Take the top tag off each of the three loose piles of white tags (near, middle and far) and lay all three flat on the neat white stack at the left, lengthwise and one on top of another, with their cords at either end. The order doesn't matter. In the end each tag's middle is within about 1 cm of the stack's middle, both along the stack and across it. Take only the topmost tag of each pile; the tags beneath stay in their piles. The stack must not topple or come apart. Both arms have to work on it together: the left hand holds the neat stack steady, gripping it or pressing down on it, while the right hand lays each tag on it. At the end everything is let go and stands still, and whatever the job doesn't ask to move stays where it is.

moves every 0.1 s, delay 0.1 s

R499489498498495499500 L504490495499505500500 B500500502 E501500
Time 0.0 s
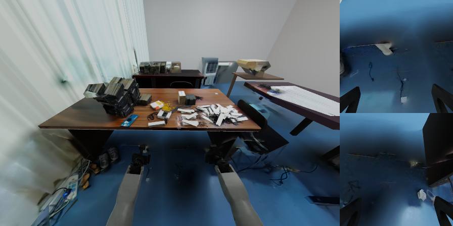C536 R589689367505562578599486505089e586657215 L446688364492561579599516498090e454657211 E500536

R497478497497489498500 L511480490498509500500
R500465497497485497500 L511468485498513500500
R504460496496483496500 L512465482498515500500
R503457497496482495500 L512464481498516501500
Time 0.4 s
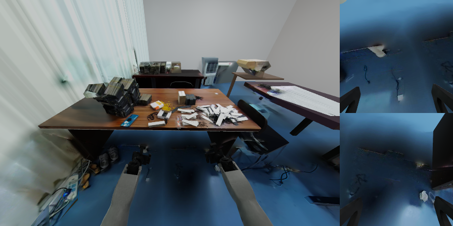C536 R586681364494566575597485521089e597655216 L451679360504562578598514484090e447656209 E500536

R501455498495481495500 L512465481497516501500
R499454497495480495500e566473521 L514466481497516500500
R500452496495480495500e568467524 L513465481497516500500
R501449496494479495500e573458528 L513465480497516501500
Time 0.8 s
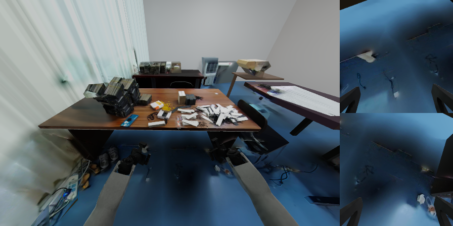C536 R585667362481571567589483543089e617648221 L456664353521565573592513462090e430651207 E500536

R501447495494477495500e582444532 L513465481498516501500
R500443493493475494500e588429538 L513464482498516500500
R501438492492473494500e586421542 L513463482497516500500
R501433491491471493500e582414545 L513462483498516501500e455471517
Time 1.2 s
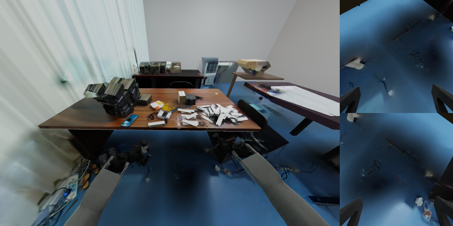C536 R584656361470575559578483560089e635637229 L462650345538567564581510442090e413644209 E500536

R503428490491470493500e577408547 L513463483498516501500e456469519
R504424490491468492500e570404548 L513463481497517501500
R506421489490468492500e561404548 L512462483498516501500
R507419489490467492500e551407547 L512462484499515501500
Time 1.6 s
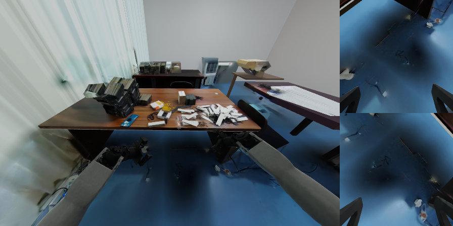C536 R581643359462580545562486577089e650621239 L469636338552569551565507424090e398633216 E500536

R507417487490466492500e542411546 L513463482498515501500
R508431489491472493500e533426537 L508478490499509501500e475472516
R509428488491471492500e527428538 L507477491499509500500e475469517
R510424488491470492500e521432540 L509472485497513501500
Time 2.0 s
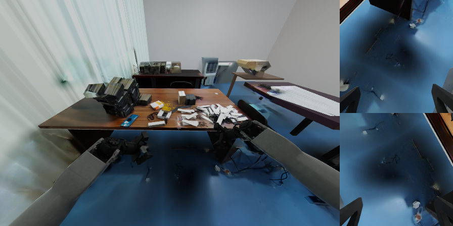C536 R579630356456584532543489590089e658607249 L474623331560569539550505414090e388622223 E500536

R509420488490468492500e515434543 L511463483498516501500
R509431490492473493500e511444536 L506472493501509501500
R509427490492471492500e507444539 L507474492500509500500
R509428490492471492500e504446539 L511477486497511499500e485471518
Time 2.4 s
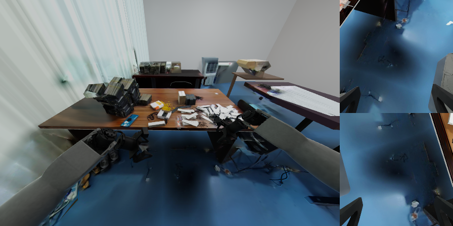C536 R578619354454587518525493597089e661596256 L478612326565571527535504406090e380612230 E500536

R508428491492471492500e502447539 L511472486498512499500e484466521
R508440493494477493500e501455532 L500480497501505502500
R508451495495482494500e501464525 L498490502
R508461497497487496500e501472518
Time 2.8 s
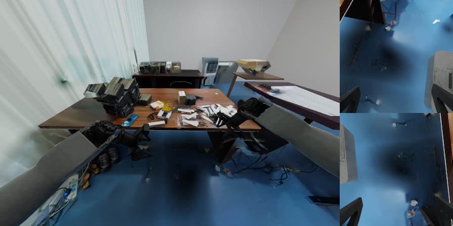C536 R578608352455589504507499600089e661588263 L480604323568571518524502403090e376603235 E500536

R507472500499492497500e501481511 L502504498
R505484503501497498500 L501502499
R503495502 L501502499
R502502500
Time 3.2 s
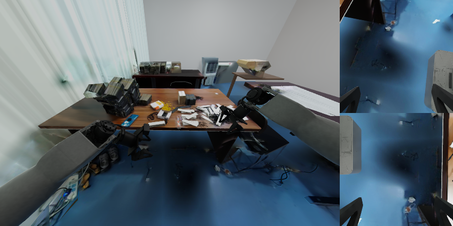C536 R580599352457590500498499600089e661581267 L481604322568571518523502403090e376603235 E500536

R502501500
hold
hold
hold
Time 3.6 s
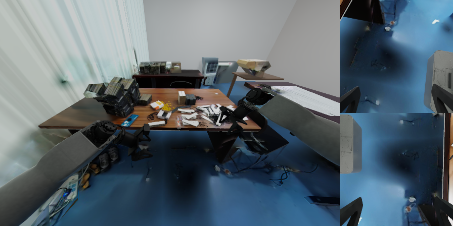C536 R580599352458591499498500600089e661581267 L481604322568571517523501403090e376603236 E500536

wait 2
B505501500
B510503500
B514504500
B517505500
B519506500
B519506500
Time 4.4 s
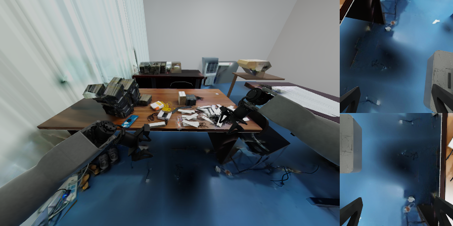C536 R574599351458591500499500600089e654581265 L474604323569571516522501402090e368603238 E500536

B519506500
B519506500
B519506500
B519507500
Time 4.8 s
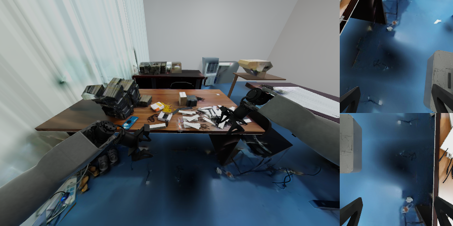C535 R577598352458591500499500600089e657580265 L477604323569571516522501402090e371602238 E500536

B519507500
B519507500
B519506500
B519506500
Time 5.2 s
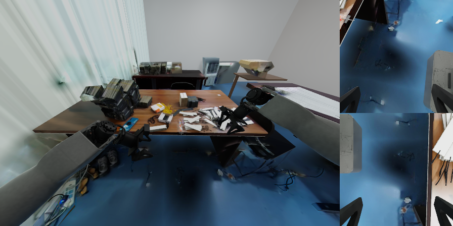C535 R577596351458591499499500600089e657578265 L477601322569571517522501403090e371600237 E500536

B519506500
B519506500
B519507500
B519507500
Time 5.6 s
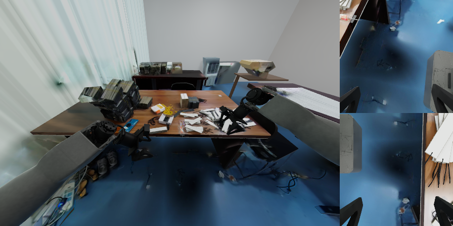C537 R577601349458591499498500600089e657583264 L477607319568571517523501403090e372606232 E500536

B519507500
B519506500
B519506500
B519506500
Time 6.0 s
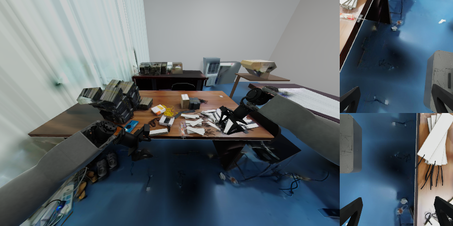C535 R578599350458591500499500600089e657581264 L477604322569571516522501402090e371603237 E500536

B519506500
B519506500
B519507500
B518507500
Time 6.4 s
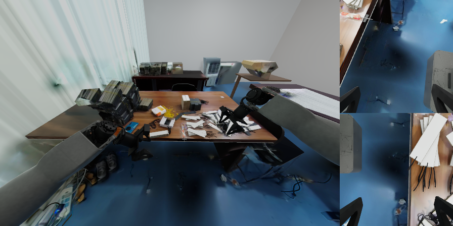C535 R578598351458591500499500600089e657580264 L478603323569571516521501402090e372602238 E500536

B519507500
B519506500
B519506500
B519506500
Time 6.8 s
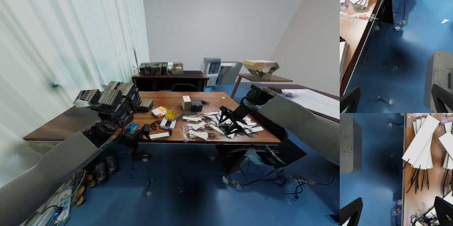C536 R577598350458591500499500600089e656581263 L477604321569571516522501402090e371603236 E500536

B519506500
B519506500
B519507500
B519507500
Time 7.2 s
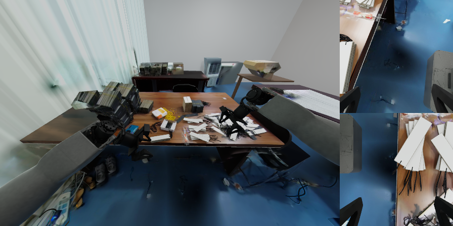C536 R580600353458591500499500600089e660582267 L480605324569571517522501403090e375604238 E500536

B519507500
B519506500
B519506500
B518506500
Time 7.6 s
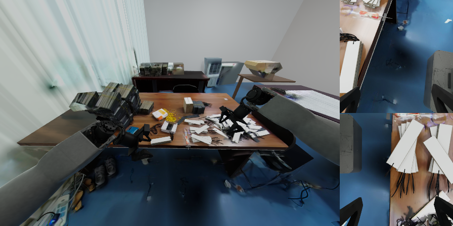C535 R579598353458591500499500600089e658580267 L479603325569571516522501402090e373602240 E500536

B518506500
B518506500
B519506500
B519507500
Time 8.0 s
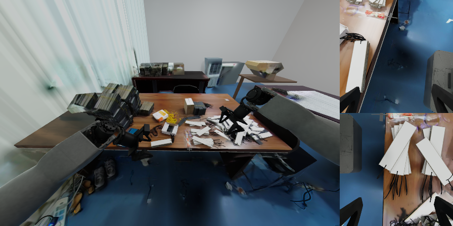C536 R577601347458591500500500600089e656583260 L477606320569571516521501402090e370605236 E500536

B519507500
B519507500
B519506500
B519506500
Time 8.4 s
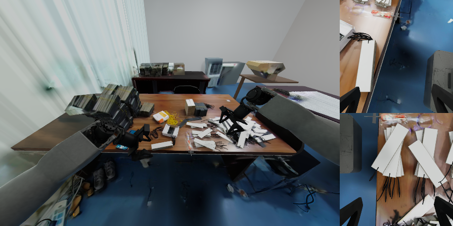C536 R578597350458591500500500600089e658579264 L478603323569571516521501402090e372601238 E500536

B519506500
B519506500
B519507500
B519507500
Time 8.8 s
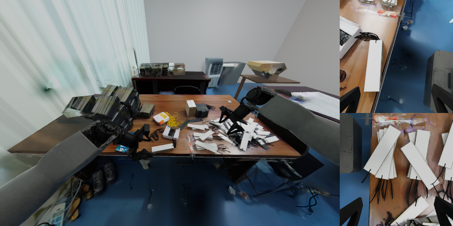C535 R578597353458591499499500600089e658579267 L478602324569571517522501403090e373601238 E500536

B519507500
B519506500
B519506500
B519506500
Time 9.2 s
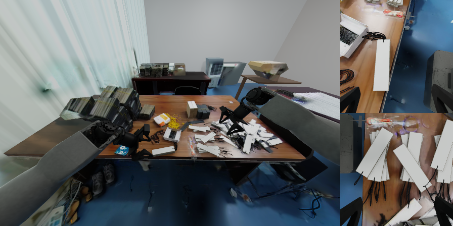C535 R583598354458591500499500600089e662581268 L483604326569571516522501402090e377603241 E500536

B519506500
B519506500
B519506500
B519507500
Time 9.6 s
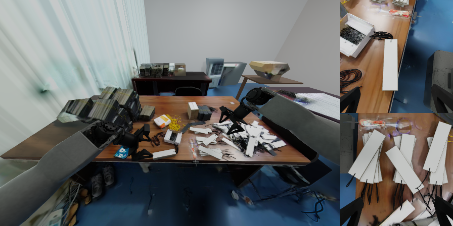C535 R576598351458591500499500600089e656580265 L476603323569571516522501402090e371602238 E500536

B519507500
B514505500
B509504500
B505502500
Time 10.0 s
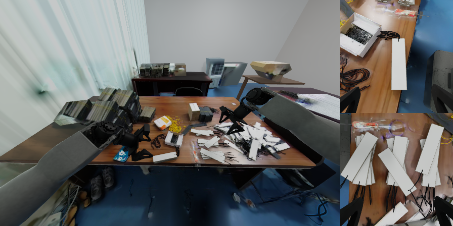C535 R577598351458591500499500600089e657581265 L477604323569571516522501402090e372603237 E500536

hold
hold
hold
hold
R495504494500503500461 L501503498500500499461
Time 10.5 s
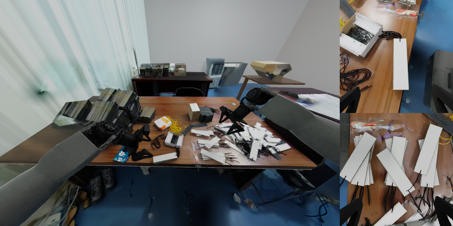C535 R577598351458591500499500600089e657581264 L477604323569571516522501402090e372603237 E500536

R491508489499507500461 L502506497500500498461
R486515479498512501475 L504513495500500497476
R483518473498515501500e512498479 L506516493501500496500e494496487
R489516477497509500500e510494484 L505512493e492490491
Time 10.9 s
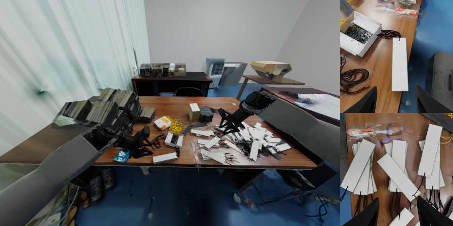C535 R573602347457590505512500599048e659582261 L478607322571568517523501403048e372604235 E500536

R491514478497509499500 L501513492499501499500
R487512480499515500500 L501512496501500497500
R486513477497509501500 L501511497
R486515475498515501500e522411488 L502515494499500496500e495495489
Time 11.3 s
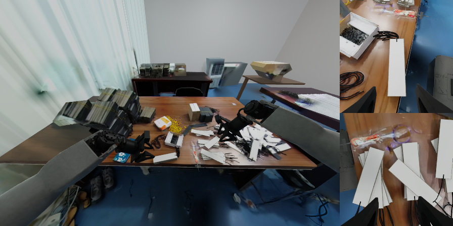C535 R568608339458591506522504597049e662579257 L479612320573566518523502403050e370603230 E500536

R485511474500523501500e522398487 L502515496501500494500e494494488
R488510473500523501500e520406486 L498512498
R486520464497528501500e519406484 L496510500500499497500
R486526459496534501500e518417480 L496506504501500495500
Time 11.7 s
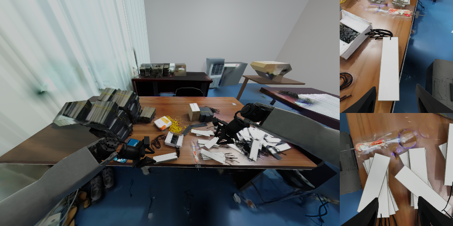C535 R564609337458590507524503597049e663572257 L481616318578561518522501402050e369602226 E500536

R492523462496534500500e517424479 L497505503500500496500
R495530461496533499500e516433480 L497505501500500498500
R499535462495531499500e514445480 L498501501501500497500
R501538462495529498500e513457480 L498502501
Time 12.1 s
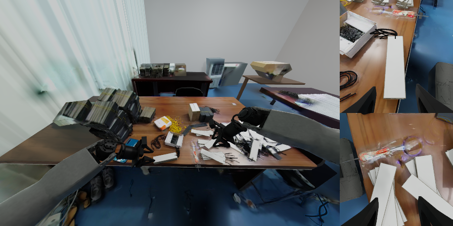C535 R559611335456589510529503596049e665565257 L479618320580557519522501403050e369603224 E500536

R505535466495527497500e511464481 L498501501
R508533470495523497500e509474483 L499504501
R509529475496519497500e508484485 L500507501
R509524481497514497500e506492488 L499508501
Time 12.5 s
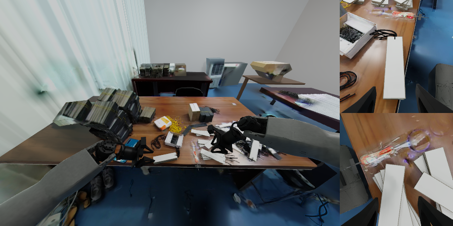C535 R558618329458589515543505590049e666559255 L479618320581555519522501402050e369603223 E500536

R506514489498507498500 L499508500
R501503498 L500506500
R500502501 L500507500
R500505501 L500507501
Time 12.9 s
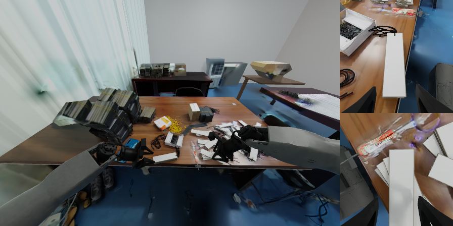C535 R560624325461591516551507586049e667558253 L479621320581555519522501402050e369604223 E500536

R500505500e500510498 L500506501
R500503500e500510498 L500503500
R500505497
R501505497
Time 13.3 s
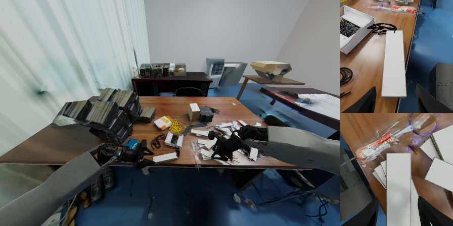C535 R559624326460590517551506586049e667559253 L479623320581555519522501402050e370604223 E500536

R501502499
R501502499
R500502499
hold
hold
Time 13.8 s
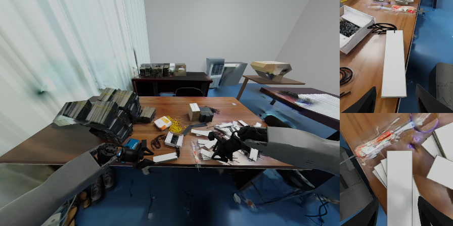C535 R560625325461591517551506586049e667559253 L479623320581555519522501402050e370604222 E500536

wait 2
R500501500 L499504502
R500502500 L498507503
R500503500 L498511502
R500503500e500508498 L500511501
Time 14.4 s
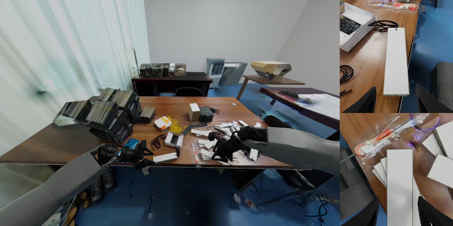C535 R560626325461591516551507586049e667560253 L478625321581555519522502403050e370605222 E500536

R500503500e500508497 L501510499
R500504499 L501508500
R500503499 L500505500
R500501501 L500505500
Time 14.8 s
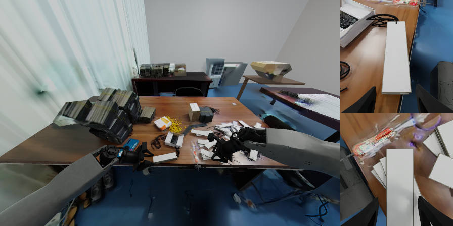C535 R560627325461591516551506586049e667561252 L478628321581555519522501402050e370606222 E500536

R500501501 L500506500
R500502501 L501508500
Re500506498 L501506500
Re500505498 L501502500
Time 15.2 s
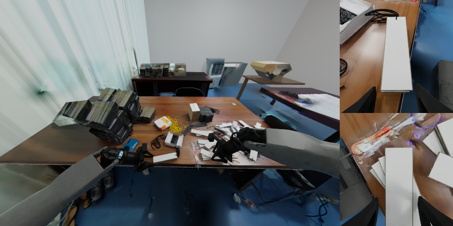C535 R560627325461591516551506586049e667561252 L478631321581555519522501402050e371606221 E500536

hold
hold
hold
R500499500501500500478 L500500500500500499478
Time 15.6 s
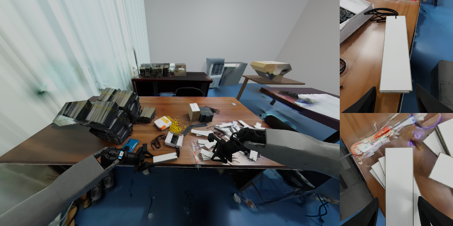C535 R560628325461591517551506586049e667562252 L479631320581555519522501402050e371607221 E500536

R500499500501500500478 L500500500500500499478
R500500500500500501489 L500500500499500500489
R500500500500500500493 L500500500499500500493
R500500500500500500493 L500499500500500500493
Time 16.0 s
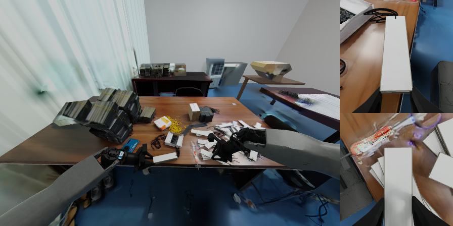C535 R560628325461591517551506586034e667562252 L479631320582555519522501402035e371607221 E500536

R500500500500500500494 L499499501500500500493
R500500500500500500504 L500499500
R500500500500500500490
hold
R500500500500500500504
R500491500
R500483500
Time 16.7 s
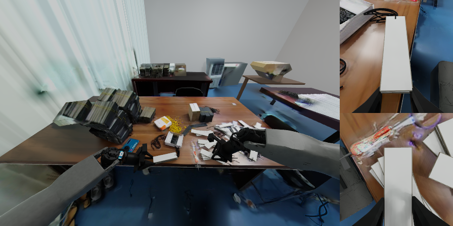C535 R560628325461591517551506586034e667561253 L479631321582555519522501402035e371607221 E500536

R487472501501497500490
R473464504502494500490
R461470504502488500504e484479537
R452478503502483500500e479488545
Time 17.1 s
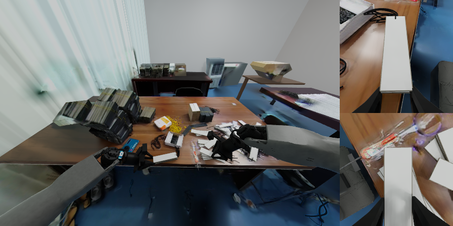C535 R557622325460591515548507587034e666556256 L479631321581555519522501402035e371607221 E500536

R458489501501484500500
R464499498500487500490
R466502499499488500490
R462499501500487500504e477511533
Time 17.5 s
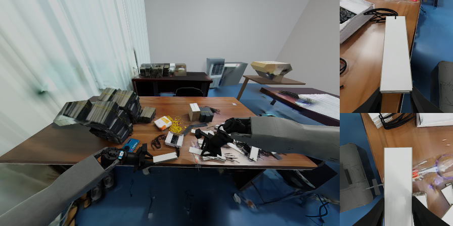C535 R541618324458591507530506595034e659553270 L479631321581555519522501402035e371607221 E500536

R471498500501491500500e483513524
R470502497499491500500e481512524
R468507495498489499490
R461502499500487500490
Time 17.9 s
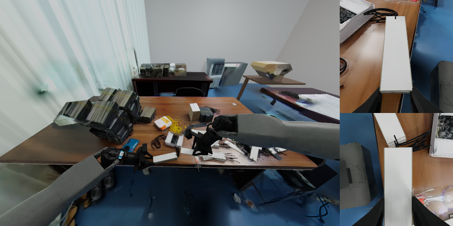C535 R530618324458591501516506598034e651556280 L479631321581555519522501402035e371607221 E500536

R471498499500490500504
R472496500500491500500e478503522
R468497502501489500500e474504524
R462501501500488500490
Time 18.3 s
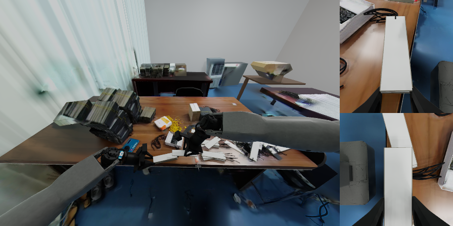C535 R518617324458591495502506600034e642555290 L479631321581555519522501402035e371607221 E500536

R470502496499490500490
R471499497500488501504
R471497500501485501500
R476497504502489500500e476502517
